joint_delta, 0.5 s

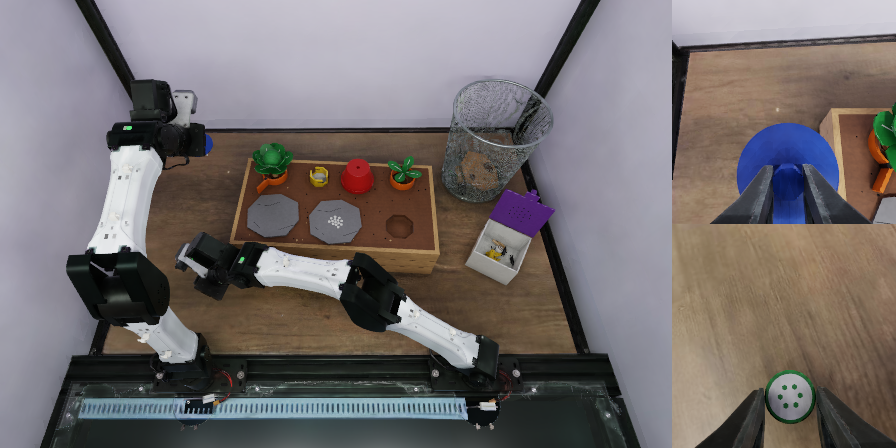R joints 71 151 135 -33 0 -1, 214 320 58, 21 61 -77, 95 -32 0, 26. L joints 2 96 100 -50 5 5, 450 317 288, 69 -5 -72, -6 -100 0, 15. Camera -177 4 938, 53 0 -85, -1 -100 0

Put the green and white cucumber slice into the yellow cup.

R499476493493497499498 L500500500500500500485
